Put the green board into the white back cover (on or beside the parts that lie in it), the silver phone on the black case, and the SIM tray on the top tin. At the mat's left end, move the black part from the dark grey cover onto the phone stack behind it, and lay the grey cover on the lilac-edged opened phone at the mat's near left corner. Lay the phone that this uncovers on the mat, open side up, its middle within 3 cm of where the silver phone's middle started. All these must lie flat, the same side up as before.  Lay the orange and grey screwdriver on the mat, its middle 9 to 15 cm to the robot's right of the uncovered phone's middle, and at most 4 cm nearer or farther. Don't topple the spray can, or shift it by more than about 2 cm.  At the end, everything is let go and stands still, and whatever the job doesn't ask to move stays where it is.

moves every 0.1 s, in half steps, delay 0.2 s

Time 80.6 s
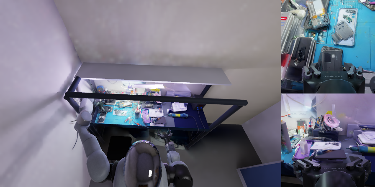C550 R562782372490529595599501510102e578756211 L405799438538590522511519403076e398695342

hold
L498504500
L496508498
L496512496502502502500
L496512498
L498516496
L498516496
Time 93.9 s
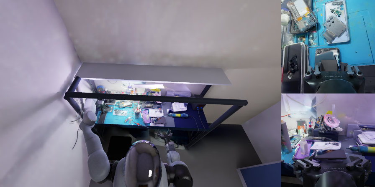C550 R562782372490529595599501510102e578756211 L408807437536592518487524404054e404700345

L498494500
L498486500
L496472500
L498464502
L500476502
L502490502
L500496502
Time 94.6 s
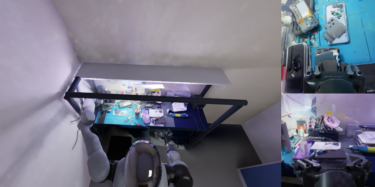C550 R562782372490529595599501510102e578756211 L407803437536592518488524404055e402697345

L500496502
L500498504
L500498504
L502498504
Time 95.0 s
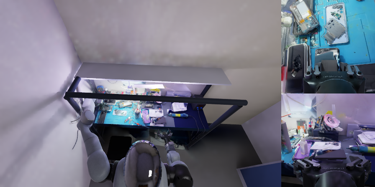C550 R562782372490529595599501510102e578756211 L407802437536592518487524404055e402696345

L502496504
L502496502
L502496502
hold
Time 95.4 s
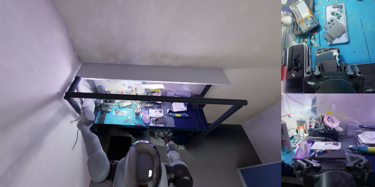C550 R562782372490529595599501510102e578756211 L407802437536592518487524404055e402696345

hold
hold
L513500487
L528500472
L549502449
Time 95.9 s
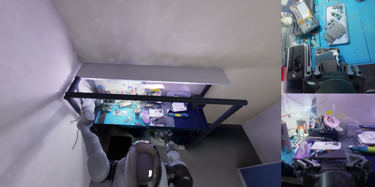C550 R562782372490529595599501510102e578756211 L407802437535592519488524404055e401695344

L562508434496504498490
L566508430496504498490
L564506432496504498490
L564506432496504498490
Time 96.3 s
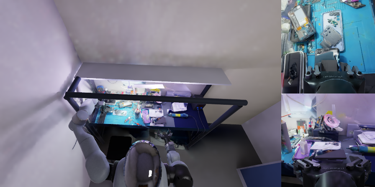C550 R562782372490529595599501510102e578756211 L414801430535591521489526404055e393684338

L562504434e468484466
L562504432496504498490e468492466
L564502436
L564500438
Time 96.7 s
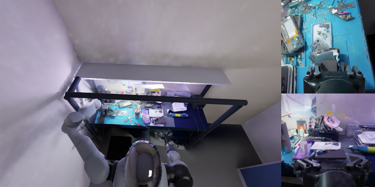C550 R562782372490529595599501510102e578756211 L424801419535592520489525404055e387678332

L558502438
L537504455
L530504462
L526504466
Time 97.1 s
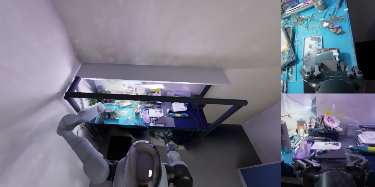C550 R562782372490529595599501510102e578756211 L435800409536591519488525404055e383675327

L528506464
L522510472
L515514479
L509514483
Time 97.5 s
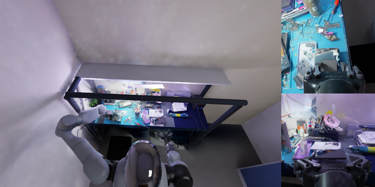C550 R562782372490529595599501510102e578756211 L440801404536591519488525404054e382675326

L503516486e496514500
L501518490e498516500
L501518490
L500516494
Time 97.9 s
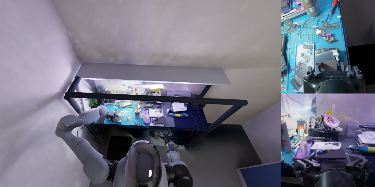C550 R562782372490529595599501510102e578756211 L442803402536591519488525404054e382676326

L500516498
L502516496
L502510496
L502504496
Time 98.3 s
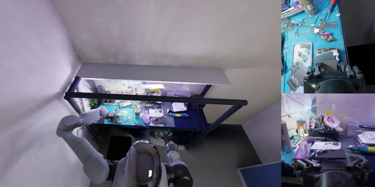C550 R562782372490529595599501510102e578756211 L441805402536591519488525404054e382677326

L502502496
L502502496
L502502496
L502502496
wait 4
L500500500500502500514
L500500500500502500513
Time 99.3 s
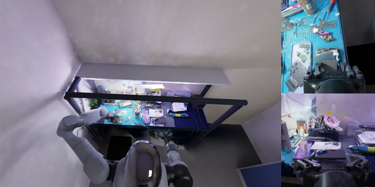C550 R562782372490529595599501510102e578756211 L442807402536591518487524404054e382678327

L498480500500500502510
L498462498
L520454495500504498500
L537460488500508498500
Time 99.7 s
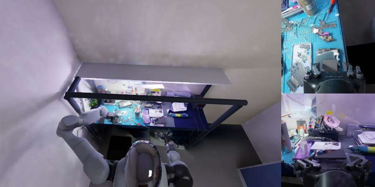C550 R562782372490529595599501510102e578756211 L442804402536592518487524404066e382677326

L557478482500512498500
L567492480500516498500
L569502477500516498500e511510515
L567502480502516498500e511514515
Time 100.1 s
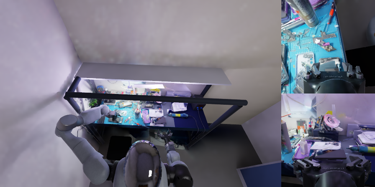C550 R562782372490529595599501510102e578756211 L450797400538591516481525405066e383674326

L569502475500514498500
L569500477500514498500
L569500477500516498500
L567500480500516498500
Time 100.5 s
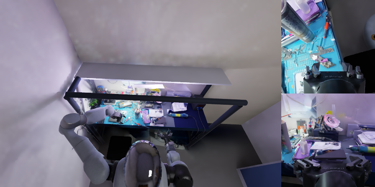C550 R562782372490529595599501510102e578756211 L463798396540591513471525408066e386675330

L569500479500516496500e520512523
L563502482500514496500e517516519
L539504485500508498500
L531504490500506500500
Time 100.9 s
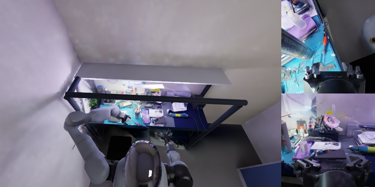C550 R562782372490529595599501510102e578756211 L477797392543590508462526411066e391676335

L530504492500506500500
L526502494
L518504499500504500500
L518506499
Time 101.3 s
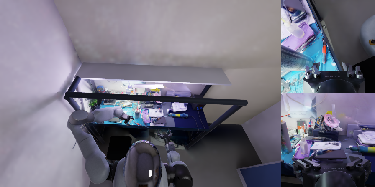C550 R562782372490529595599501510102e578756211 L484798390543590506458526413066e394677338

L514504499
L510504499500500498500
L512504501
L512504501500502500500
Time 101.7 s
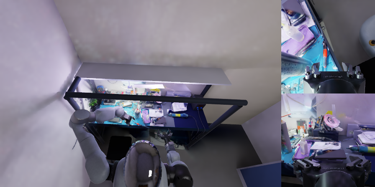C550 R562782372490529595599501510102e578756211 L487799390543590505456526414066e396677340

L512504501
L512506501502502500500e502510504
L512506499e502512504
L506502500
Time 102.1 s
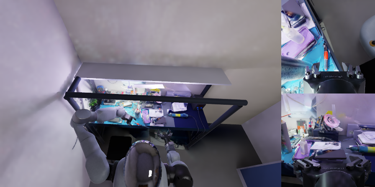C550 R562782372490529595599501510102e578756211 L489799390544590505455527415066e398678341

hold
hold
hold
L502506502500500498460
L504510506500500498460
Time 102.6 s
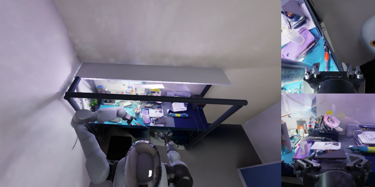C550 R562782372490529595599501510102e578756211 L490800390544590505455527415066e398679341

L503510508500500500470
L505508512500500500489
L505510512
L503510508
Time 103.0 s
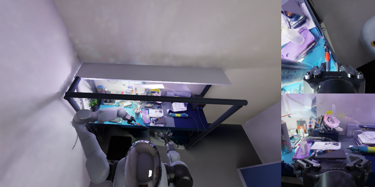C550 R562782372490529595599501510102e578756211 L491801390544590505455527415027e399680342

L505508510
L507508512
L505504508
L503506508
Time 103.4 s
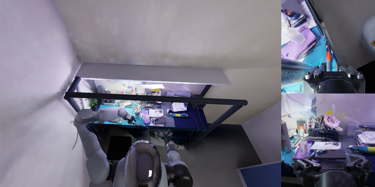C550 R562782372490529595599501510102e578756211 L492803392544590505455527415025e401682343

L505508510
L505510510
L502510506
L500512502
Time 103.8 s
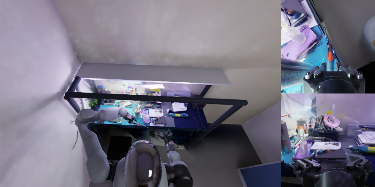C550 R562782372490529595599501510102e578756211 L493805393544590505455527415025e402683345

L500512502
L498512502
L498510502
L498506500
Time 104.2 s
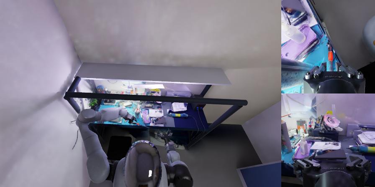C550 R562782372490529595599501510102e578756211 L494807394545589505455527415025e403684345

L498504500
L496502500
L496502500
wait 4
L498502502500500500481
L500502502500500500481
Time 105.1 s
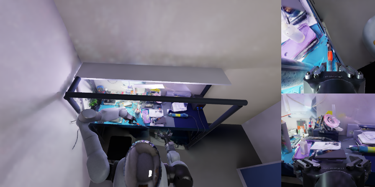C550 R562782372490529595599501510102e578756211 L493808394545589505455527415025e403684345

L500502500500500500488
L500500498500500500495
L500500498500500500495
L502500498500500500495
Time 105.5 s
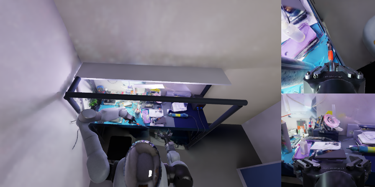C550 R562782372490529595599501510102e578756211 L493808394545589505455527415012e403684345

L500492496
L498484494
L495470492
L495460488
L499472492
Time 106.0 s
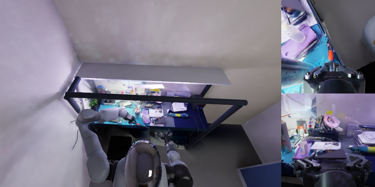C550 R562782372490529595599501510102e578756211 L493807394545589505455527415012e403684345

L502490496
L502498498
hold
hold
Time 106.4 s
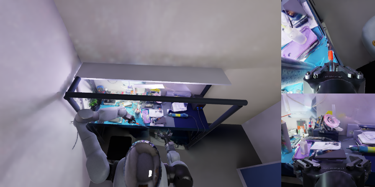C550 R562782372490529595599501510102e578756211 L492802392544589505455527415012e400681343

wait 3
L484498503496488500490
L468498508494478500490
L451498513492470501490
L447498513492464501490
L449498515492462501490
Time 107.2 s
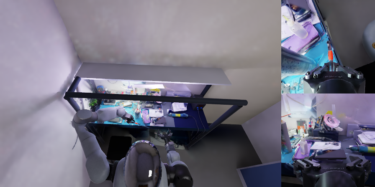C550 R562782372490529595599501510102e578756211 L488802393544590507465524410012e397681341

L457498515492464499490
L463498518492464499490e470518478
L465500518492462501490e475520480
L473500518492462499490
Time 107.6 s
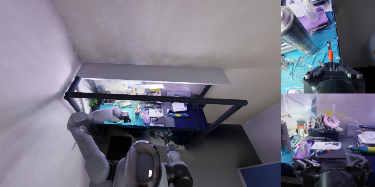C550 R562782372490529595599501510102e578756211 L478801396541590513491518402012e391682336

L477498518492462499490
L477500518490462501490
L479500519490464501490
L479500523492464501490
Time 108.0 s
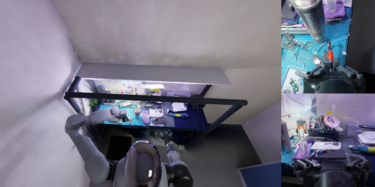C550 R562782372490529595599501510102e578756211 L472801400537591517520511402012e387685333

L475502524492462501490
L479502521492462501490e506490506
L479502523492462501490e513482509
L478500526492464503490
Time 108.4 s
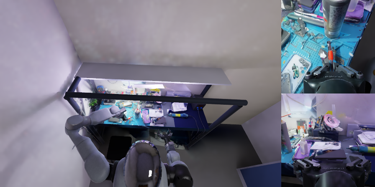C550 R562782372490529595599501510102e578756211 L468801404532593520546503411012e387687333

L475502524492462503490
L479504523492462501490
L479506523492464501490
L479512521494470502490e525478520
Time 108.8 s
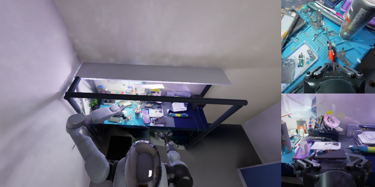C550 R562782372490529595599501510102e578756211 L465801408526594522569497427012e389685335

L483516517494476502490e527480520
L489510511498488502490
L491510511500494504490
L494514506500494502490e523482515
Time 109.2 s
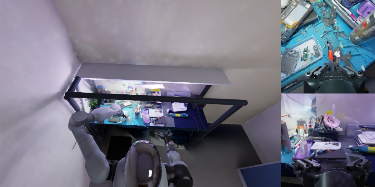C550 R562782372490529595599501510102e578756211 L463803411522595521582494443012e393681338

L496516504e527476516
L492512505500496502490
L494514506
L496514506498496502490e527484516
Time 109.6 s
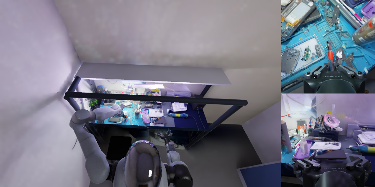C550 R562782372490529595599501510102e578756211 L463806412521595522584494445012e397679340

L496510504e525480514
L494500506
L494500502
hold
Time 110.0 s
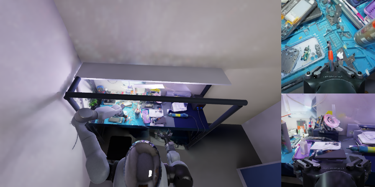C550 R562782372490529595599501510102e578756211 L463808412520596521585494447012e400677343

L496500502
L496502502
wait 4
L500502500500502500514
L500502500500502500509
L500484500500500500506
L500464500e514452499
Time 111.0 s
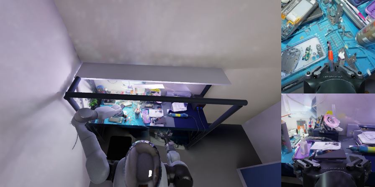C550 R562782372490529595599501510102e578756211 L462808413520596522585494447013e400677343

L497448488504498498500e505436488
L492444476506500500500
L483460453506498500500
L482470445510496497500
